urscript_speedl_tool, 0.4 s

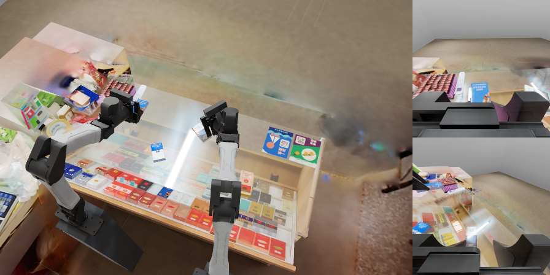R 21 1096 733, -44 44 79, 85 -8 52, 66. L -315 1089 794, 39 40 83, 91 -1 -42, 49. Camera 1223, 0 86 52, 100 0 0

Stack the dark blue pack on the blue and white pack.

speedl(in_tool([-0.023, -0.040, 0.085, 0.08, 0.02, -0.02]), a=5) # right
rq_move(27) # right
speedl(in_tool([-0.004, 0.000, 0.002, 0.00, -0.01, 0.00]), a=5) # left
rq_move(107) # left
